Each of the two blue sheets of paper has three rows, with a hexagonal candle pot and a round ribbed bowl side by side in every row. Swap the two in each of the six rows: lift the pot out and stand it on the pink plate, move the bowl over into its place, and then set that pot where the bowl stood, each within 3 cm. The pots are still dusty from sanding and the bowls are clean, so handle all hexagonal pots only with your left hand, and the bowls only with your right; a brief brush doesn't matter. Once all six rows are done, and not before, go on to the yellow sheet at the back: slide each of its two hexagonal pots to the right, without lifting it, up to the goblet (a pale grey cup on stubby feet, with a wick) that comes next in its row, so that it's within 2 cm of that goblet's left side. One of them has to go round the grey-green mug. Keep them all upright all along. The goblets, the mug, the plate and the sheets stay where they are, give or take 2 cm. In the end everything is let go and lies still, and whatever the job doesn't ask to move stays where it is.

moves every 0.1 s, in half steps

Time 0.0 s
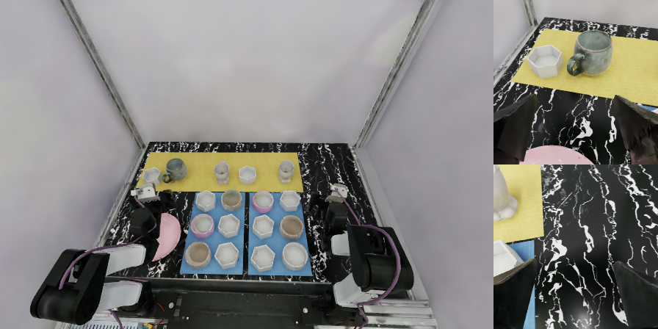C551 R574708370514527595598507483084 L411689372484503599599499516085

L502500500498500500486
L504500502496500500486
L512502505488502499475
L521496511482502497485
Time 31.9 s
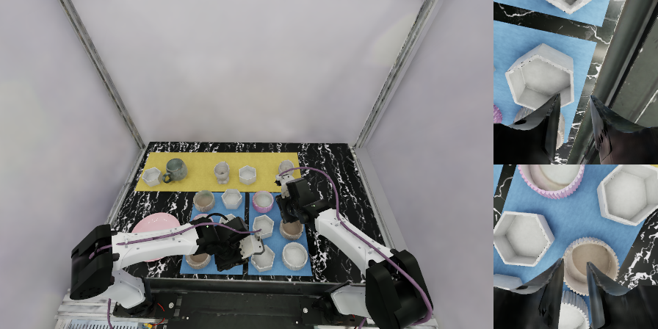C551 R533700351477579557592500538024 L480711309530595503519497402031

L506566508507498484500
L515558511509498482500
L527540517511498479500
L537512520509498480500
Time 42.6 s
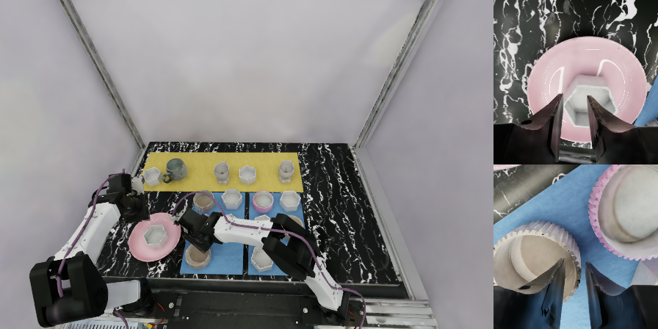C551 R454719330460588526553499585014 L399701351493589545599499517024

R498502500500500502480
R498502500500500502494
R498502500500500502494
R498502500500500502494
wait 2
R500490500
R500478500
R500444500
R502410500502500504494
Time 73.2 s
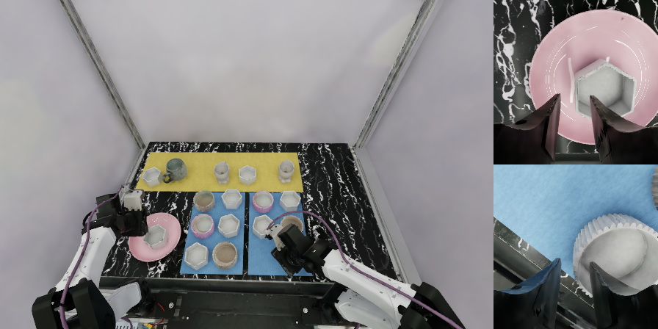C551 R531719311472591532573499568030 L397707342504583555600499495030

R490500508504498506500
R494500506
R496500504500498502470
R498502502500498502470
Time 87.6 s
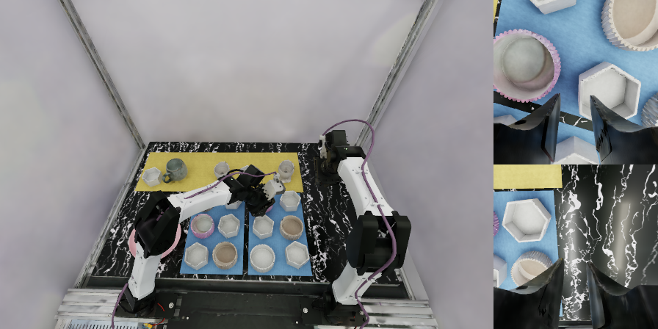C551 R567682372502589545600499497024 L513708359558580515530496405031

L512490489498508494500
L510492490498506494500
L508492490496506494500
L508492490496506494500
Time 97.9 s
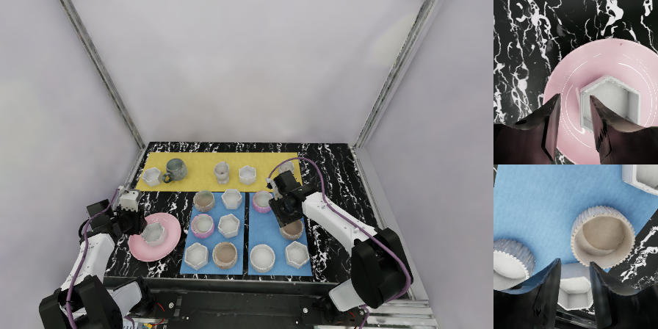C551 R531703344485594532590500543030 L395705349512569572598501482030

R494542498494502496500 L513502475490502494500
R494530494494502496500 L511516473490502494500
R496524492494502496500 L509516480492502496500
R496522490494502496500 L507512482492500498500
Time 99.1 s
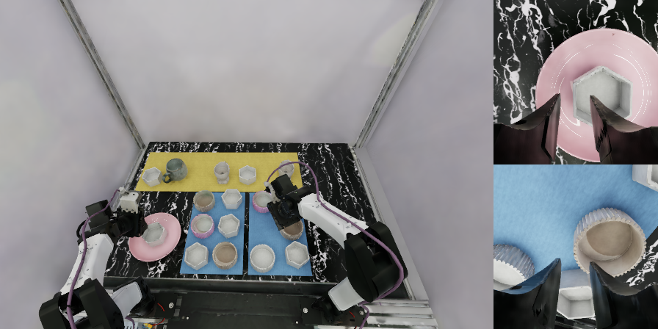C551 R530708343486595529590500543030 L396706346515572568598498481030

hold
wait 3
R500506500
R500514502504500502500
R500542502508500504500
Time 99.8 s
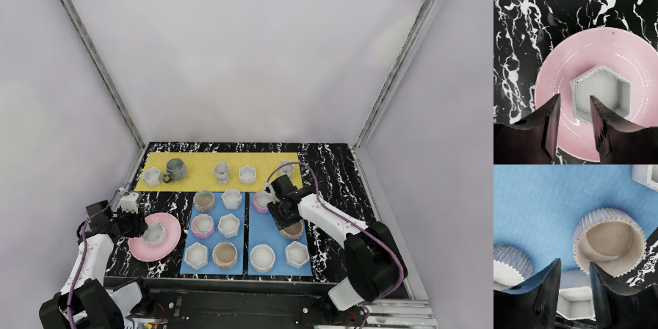C551 R530708343486595529590500543030 L396706346515572568598498481030

R500566504512500505500
R496560508514500507500
R491540518518500509500
R487514529518500509500
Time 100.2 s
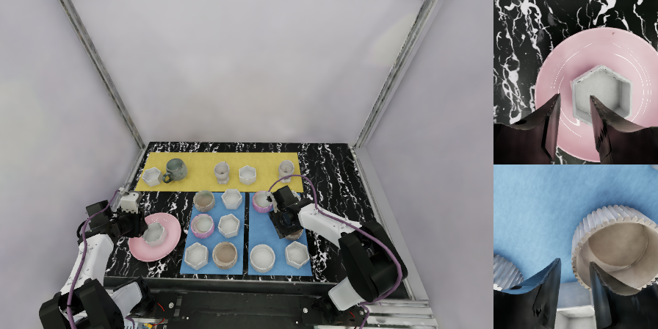C551 R532718340486594530590500543030 L396706346515572568598498481030

R487502527514500507500
R491498520510500506500
R493498514506500504500
R496500508504500502470
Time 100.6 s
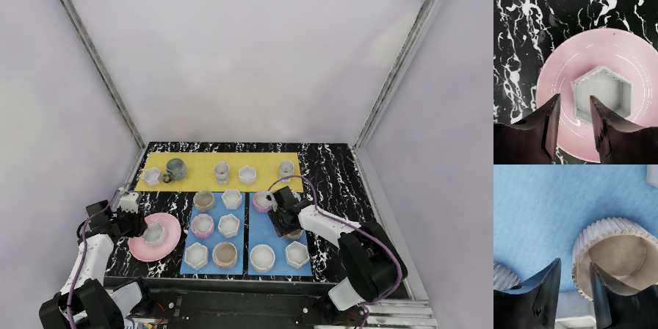C551 R530719343484592535590500543030 L396706346514572568598498481030

R496500506502500502470
R498502504502500502480
R500502502500500500494
R500502502500500500494
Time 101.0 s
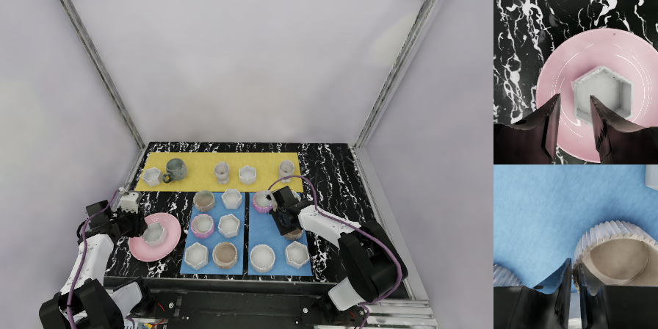C551 R530719343483592536590500543006 L396706346514572568598498481030

R500502502500500500494
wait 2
R500492500
R500482500
R498454500
R498426500502500500494
R470416499502492500494
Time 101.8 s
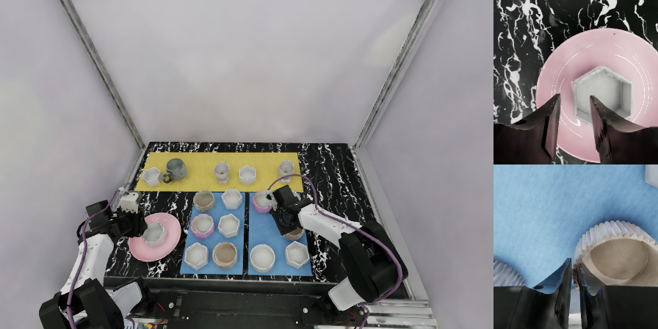C551 R530716343484593534590500543006 L396706346514572568598498481030

R440414503504482502494
R394436497504468502494
R365460488500458500494
R371492486498460498494
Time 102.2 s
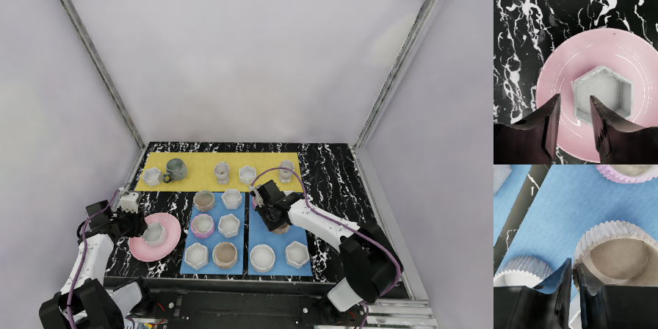C551 R514709343477591534582500558006 L396706346514572568598498481030

R391508489496466498494
R438518497498480498494
R462520506502490502494
R477516513504494506494
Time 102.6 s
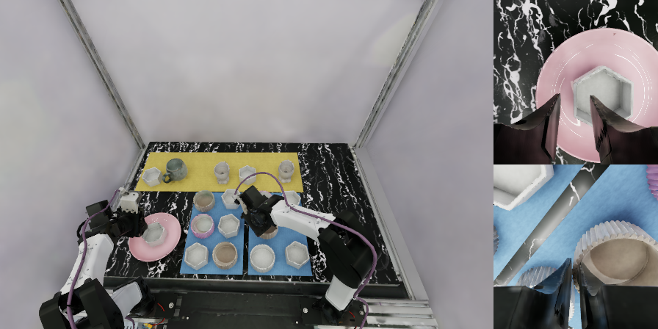C551 R506714340477593527576500565006 L396706346514572568598498481030

R481514513506496506494
R486512507504496504494
R492510500
R492504500
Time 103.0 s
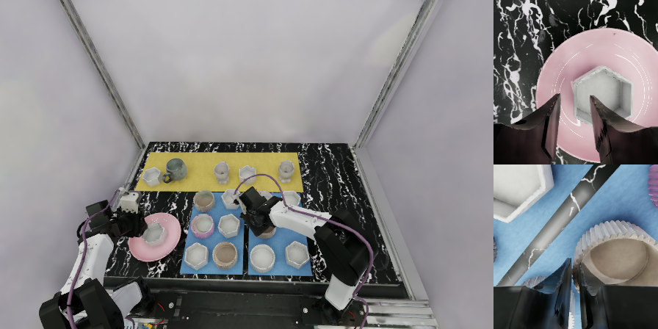C551 R504717342475592530576500565006 L396706346514572568598498481030

R492498500
R492498498
R494498496
R496498496
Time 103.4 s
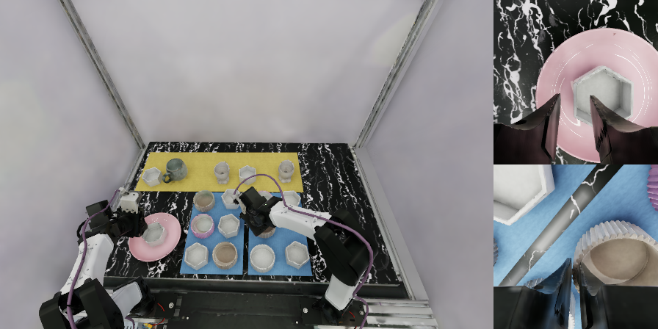C551 R504717342474592530576500565006 L396706346514572568598498481030

R496498496
hold
hold
hold
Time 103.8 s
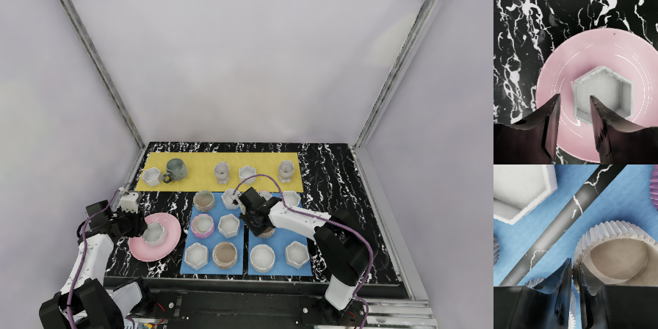C551 R503717342474592530575499566006 L396706346514572568598498481030

hold
hold
R500504500 L500508500
R500508500 L500518502
R500514500 L500544506
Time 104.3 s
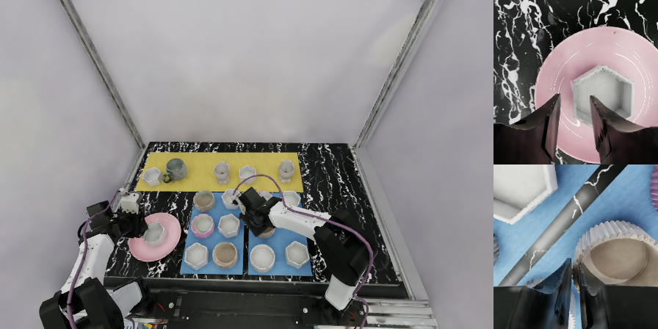C551 R503717342474592530575499567006 L396708346515572568598498481030

R500518500 L498566510500498502500
R500516500500500500514 L495560514
R500512500500500500506 L493540518506496504500
R500500502500500502517 L489508525512496505500
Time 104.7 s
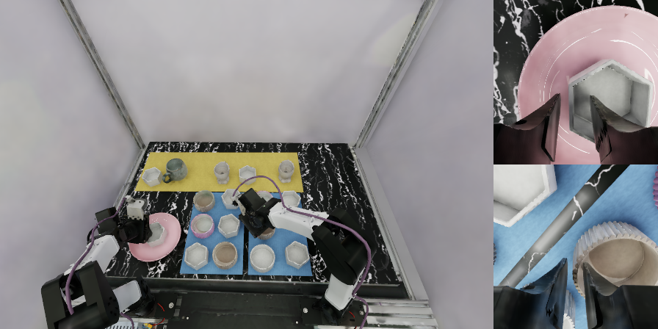C551 R503718342474592530574499567015 L397719345515575565598496482030

R500496500500500500508 L491494524512496503500
R504462496498500500509 L495492516508498502500
R506430494 L496496510
R510394492500502500500 L498498508504500500470
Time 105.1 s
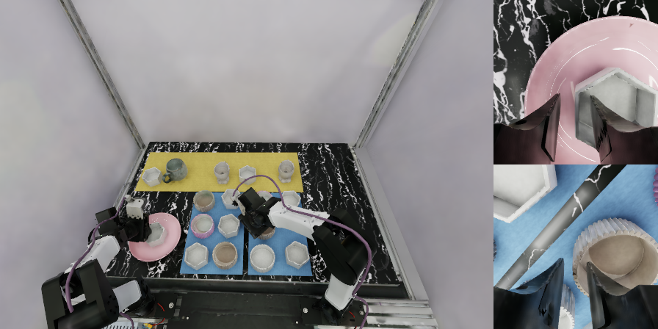C551 R504716341475592529574499567024 L396718347513572568598498483026

R512364493 L500498506502500500470
R550368490502518504500 L500498504502500500480
R589390482500530500500
R649414471496550498500 L500486502
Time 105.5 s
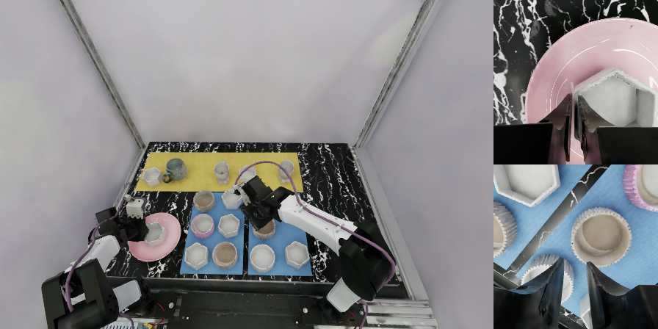C551 R505699341472590533575499566024 L396718347513572568598498483004

R689426472496568498500 L500476502
R715440466496580498500 L500432502
R720452460494582496500 L500388504
R714468458494582496500 L498360508506500502497
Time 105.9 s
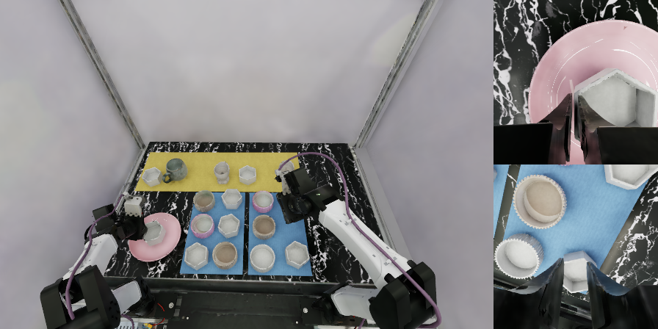C551 R533686341481588545593501537024 L396714346513573567599497483004

R708478457492580496500 L498360508506500502497
R688490456490572496500 L526410493500502498497
R666494457490562496500 L551452486494506494497
R610504463490540498500 L602468487496514494497
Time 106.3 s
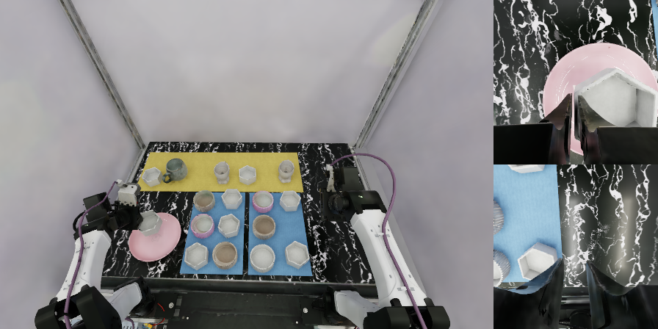C551 R564681338502587549600500496024 L397698349513570570598501481004

R565510471492522500500 L636460496500518496497
R523510479494508500500 L662458505506520496497
R505508482 L669462509508516496497
R501508484 L669468515508512496497
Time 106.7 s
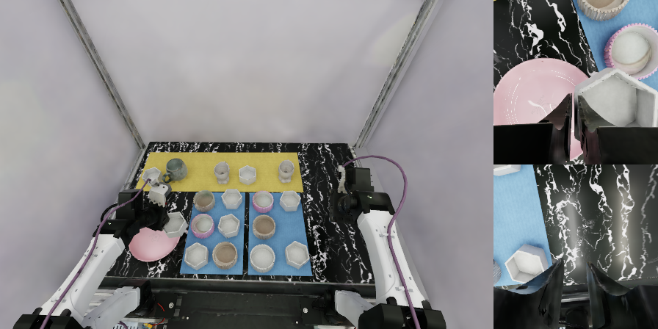C551 R572681336507588547599499487024 L427696347529572563591499459004

R501506484 L671466526512508495497
R501506484 L680460538514508493497
R503506484 L688448550520508491497
R501506486 L699440555521510487497
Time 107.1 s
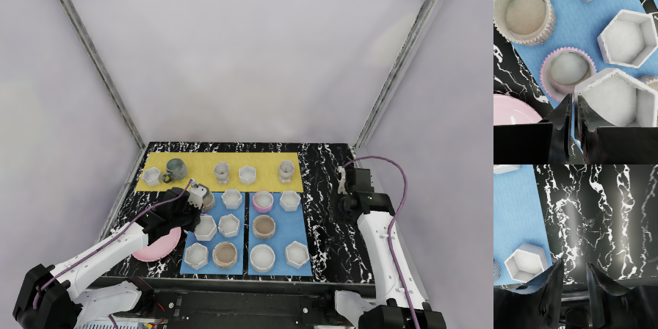C551 R572682335507588547599499487024 L452698346536575556585500447004

R502506490 L705440555521512485497
R502504494 L708444551517514485497
R502502498 L710450547515516485497
L712460543511518487497
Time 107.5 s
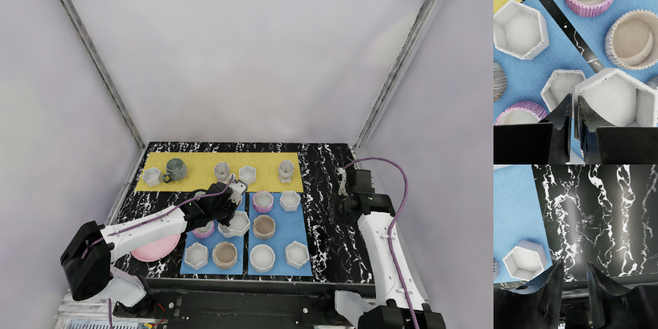C551 R572682334507589545599499487024 L488697350545573552575500434004

L712466537510520490497
L712474533506522492497
L707480527504524494497
L681486520502524496497
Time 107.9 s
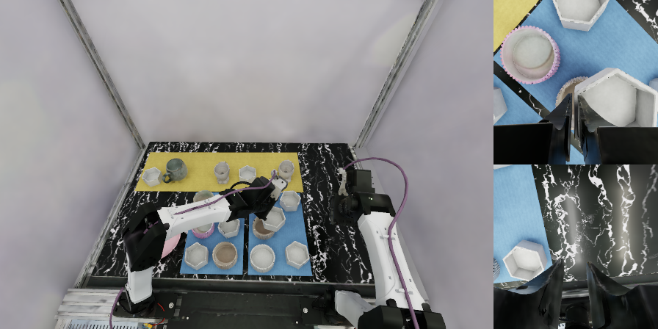C551 R572682334507589545599499486024 L522698355553571546566499425004

L657490513500522500497
L600502504500518502497
L560512499500514502497
L520538495500508502497
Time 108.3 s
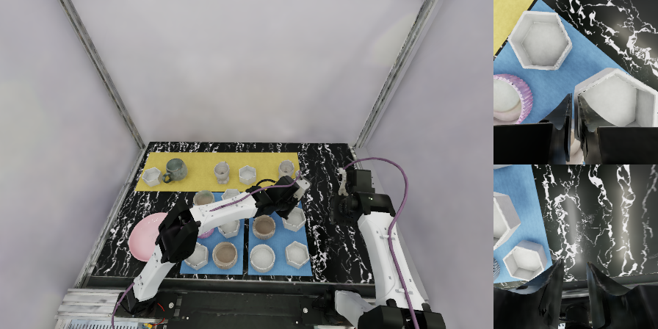C551 R572682334507589545599499486024 L538702356556572541561499421004

L508554500
L508550502
L510542504504504498497
L516514507506504494497
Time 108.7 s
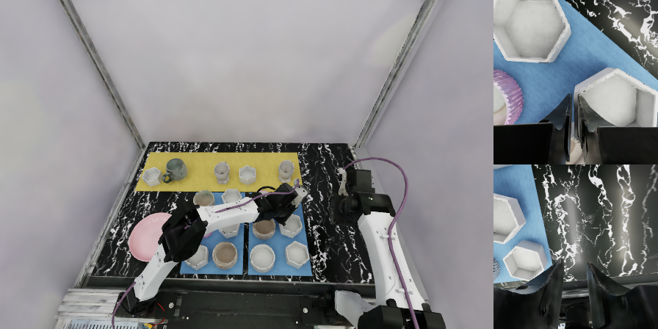C551 R572682334507589545599499486024 L536714355552576539560499420004

L522486509508504492497
L520474509508504490497
L518474507508504492497
L516476505506504494497
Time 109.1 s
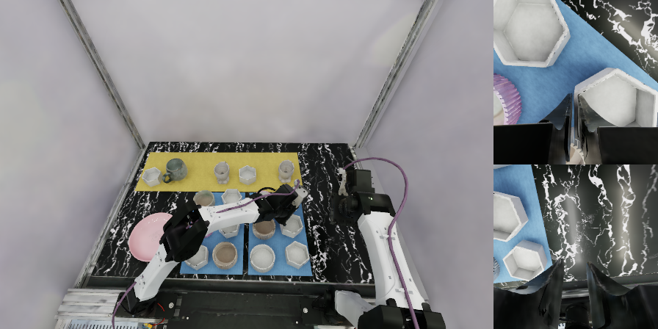C551 R572682334507589545599499486024 L537714355553575539560499420004

L514476505506504494497
L512478505506502494497
L512478505504502494497
L510480504504502496497
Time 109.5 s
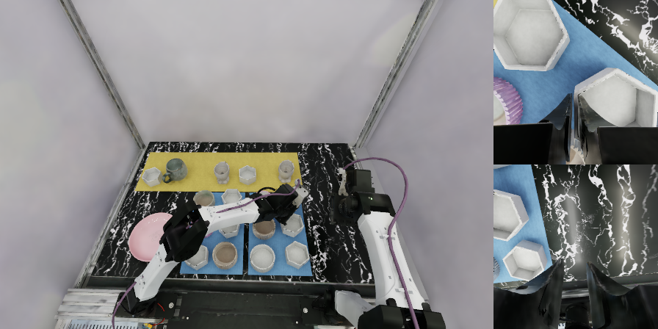C551 R572682334507589545599499486024 L538714356555574540559500419004

L508482502
L506484502
L506486502
L502490500
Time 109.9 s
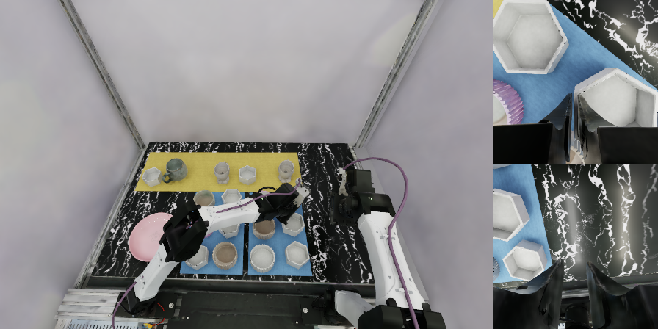C551 R572682334507589545599499486024 L539713356556573540559500419004

L500494500
L500496500
L498496500
L498496500
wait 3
L498506500
L498512500
L498522500
L498532500
L498542498
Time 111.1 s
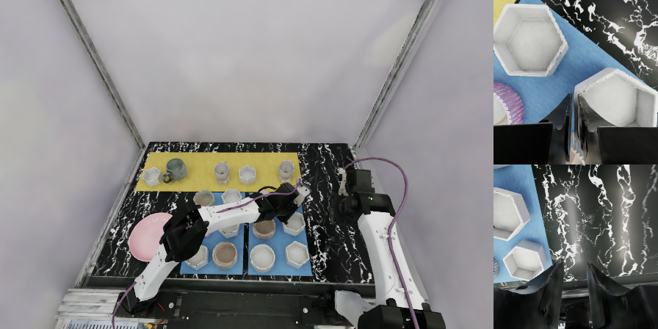C551 R572682334507589545599499486024 L540712356557572541559500419004

L496554498
L492562496
L492562496
L492560496496500504514
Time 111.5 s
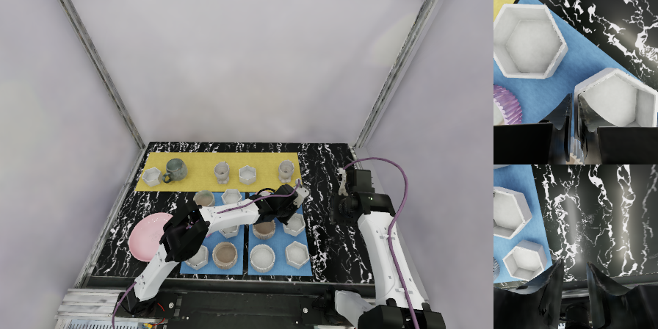C551 R572682334507589545599499486024 L540714357558571541559499419004

L492556496496500504509
L492554496496500506508
L488556495494498508500
L484560491494498510500
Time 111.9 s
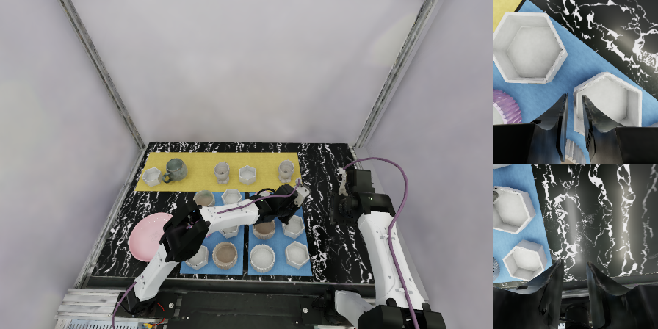C551 R572682334507589545599499486024 L541713357560568542558499419013

L482562491494498510500
L482560491494498510500
L486542493494498510511
L492512496496500504511
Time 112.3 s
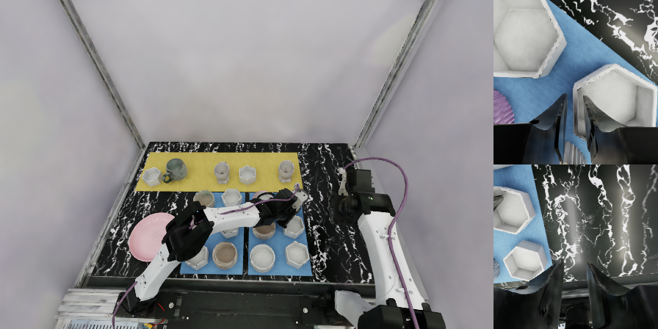C551 R572682334507589545599499486024 L539720356557571541558499419015

L492454496498500502509
L488410493
L484372491
L482334491
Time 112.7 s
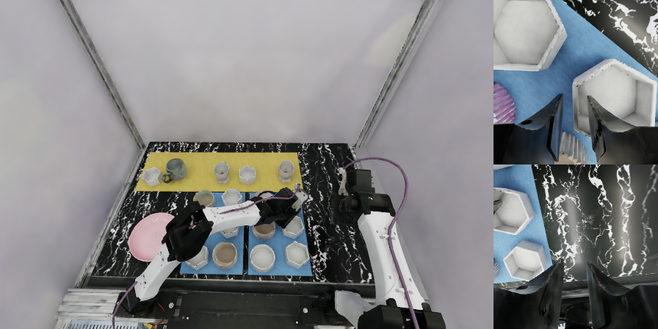C551 R572682334507589545599499486024 L537718355553575539559500419024

L488336501504496494500
L492356508506494490500
L492400554511474487500
L490440595513454487500
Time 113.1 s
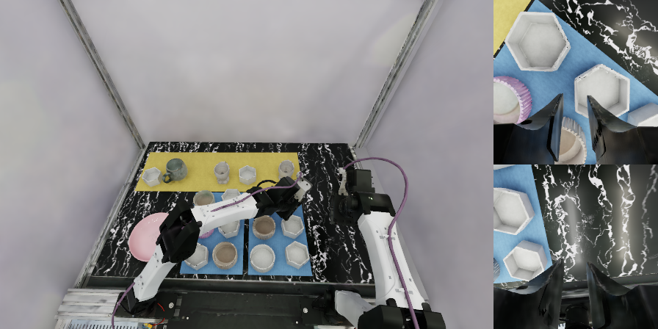C551 R572682334507589545599499486024 L539702357556572542561500420024

L494462644521434483500
L494484680527418483500
L485516661521426487500
L480528625518440491500
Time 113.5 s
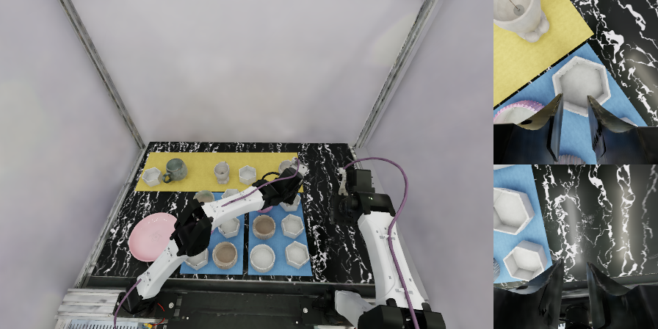C551 R572682334507589545599499486024 L541703376546564562580502439024

L479518569512462493500
L490496540512476491500
L499472528511486487500
L499468524510488490500
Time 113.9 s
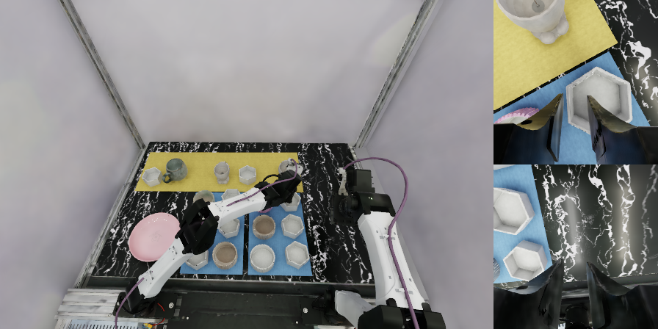C551 R572682334507589545599499486024 L539710382537562569587504450024

L495474518508490494500
L493476514506492496500
L493478514506492496500
L493478512504494496500
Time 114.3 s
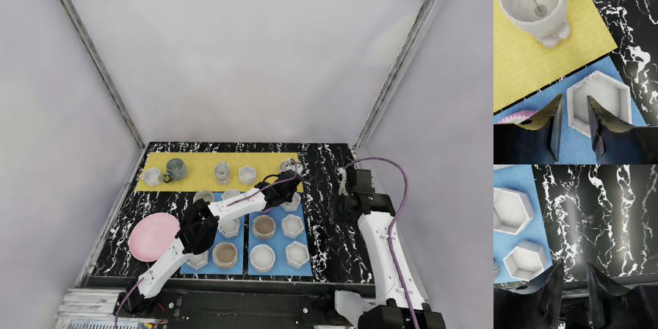C551 R572682334507589545599499486024 L539709383537560571587503451024

L492480510504494496500
L492482508
L494484508
L496482506
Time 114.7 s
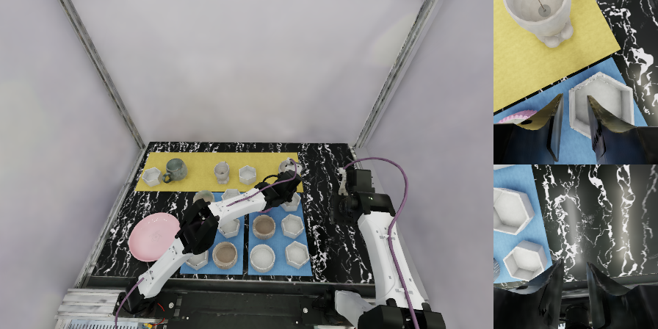C551 R572682334507589545599499486024 L539709383536560572588503453024

L498480506
L498480504
L500480502
L502482500
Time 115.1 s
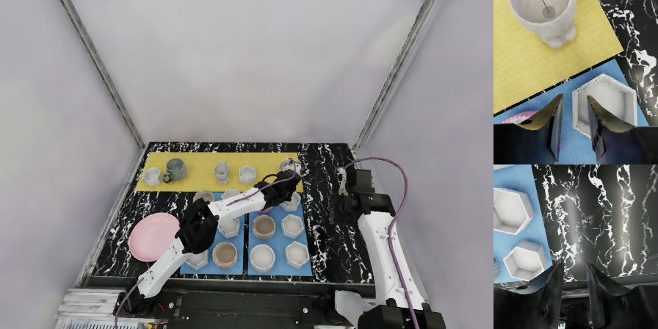C551 R572682334507589545599499486024 L538709384535560572589503454024

L502482498
L502486498
L502492498
hold
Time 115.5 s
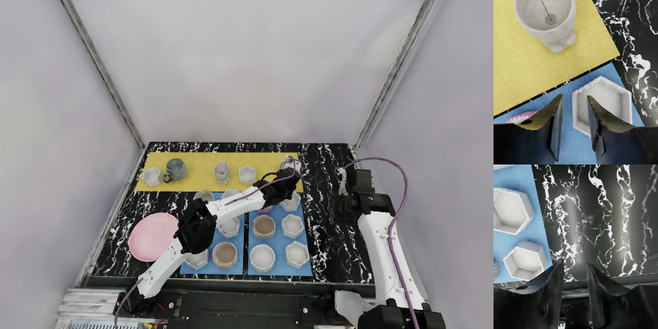C551 R572682334507589545599499486024 L538706385536558573589502454024

L502508498
L500510498
L500510498
L500510498
L500510498
L500510498
L500510498
L500510498
L500510498
L500516498
L500524500
L498548502502500498500
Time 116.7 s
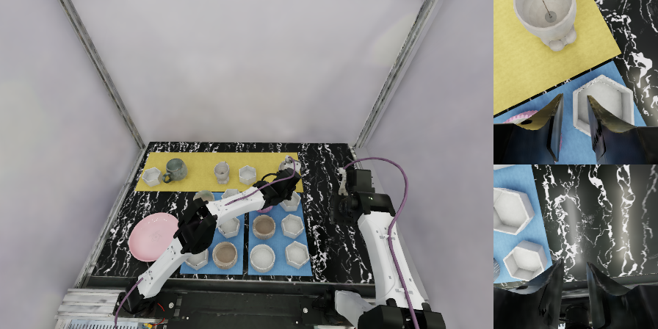C551 R572682334507589545599499486024 L538707384536559573589503454024

L498566504504498494500
L498562506504498492500
L504534510506498490500
L513500517507498486500
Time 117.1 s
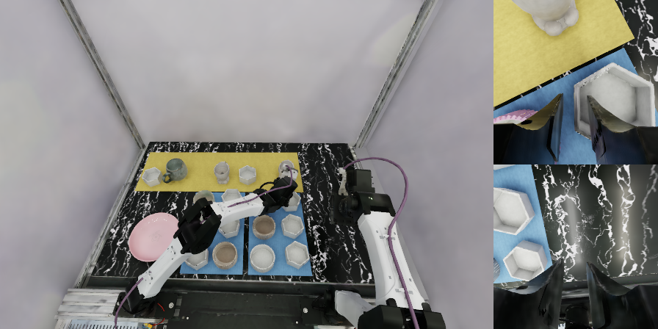C551 R572682334507589545599499486024 L536717383536559572589503454024

L509500514506498490500
L505502512504498494500
L502504508
L502504508502498496476
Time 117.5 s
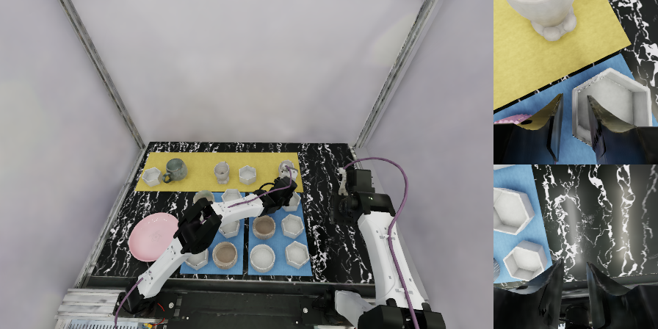C551 R572682334507589545599499486024 L537717384537556574589501454020

L500506506500498498476
L500506506500498498485
L496510504
L496510504
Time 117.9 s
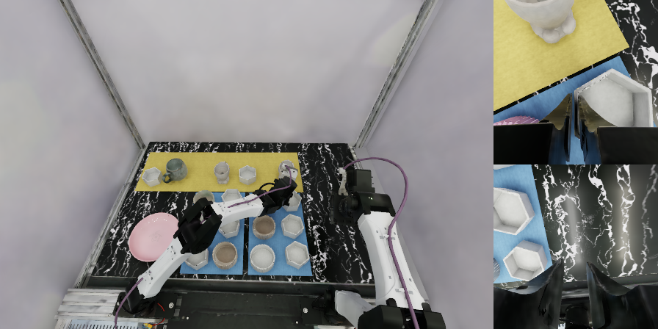C551 R572682334507589545599499486024 L538717384538556574589500454004

L496510504
L496508504
L498508504
L498502504
L498498504
L500472502
L502448500
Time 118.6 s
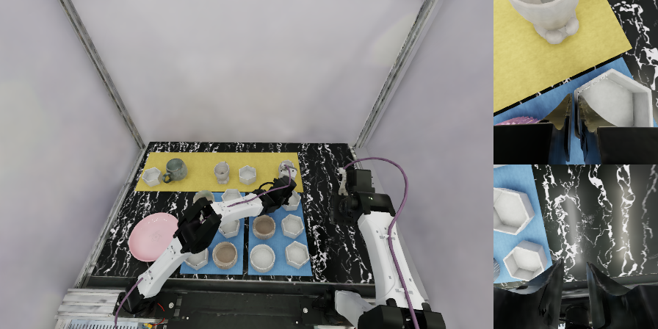C551 R572682334507589545599499486024 L537717385537556574589500455004

L502424498
L504402500
L508402502
L508408502506500494497
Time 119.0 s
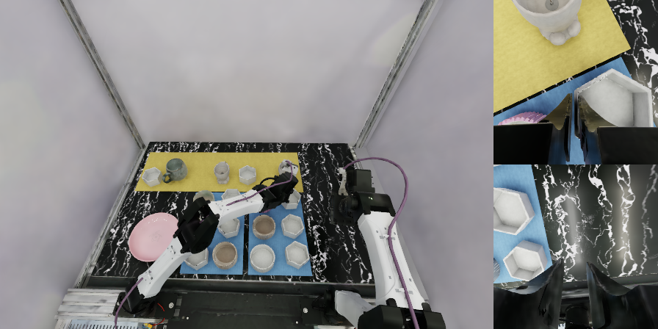C551 R572682334507589545599499486024 L537712385536559573589502455004

L506424502506500494497
L506434500506500494497
L508430502506500492497
L510426504508500490497
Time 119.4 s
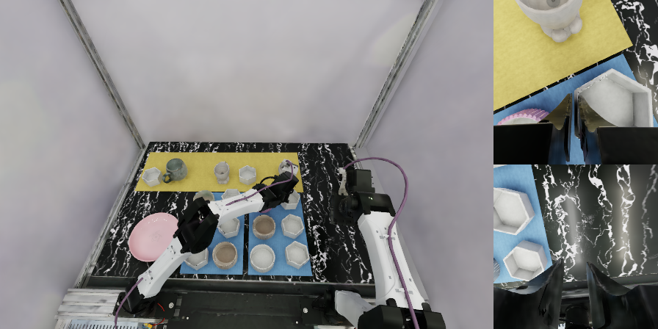C551 R572682334507589545599499486024 L536713384534560572589503455004

L512426505508500490497
L514426505509500488497
L512430505507500488497
L510442504508500490497
